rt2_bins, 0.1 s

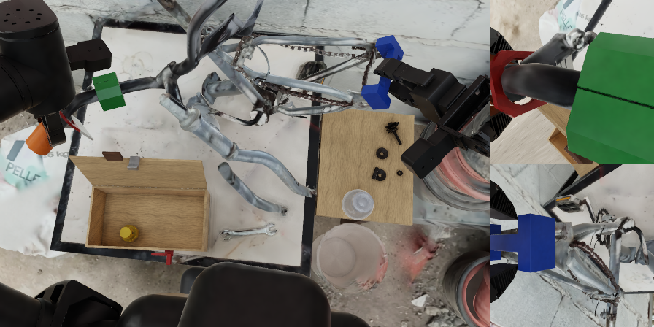R 497 -219 353, 57 49 -66, 26 66 70, 50. L 351 414 292, -34 21 -92, -77 -62 14, 47. Camera 155 13 1051, 22 2 -98, 9 -100 0

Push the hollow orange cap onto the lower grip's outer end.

0 128 128 128 128 128 128 117 128 128 128 128 128 128 248
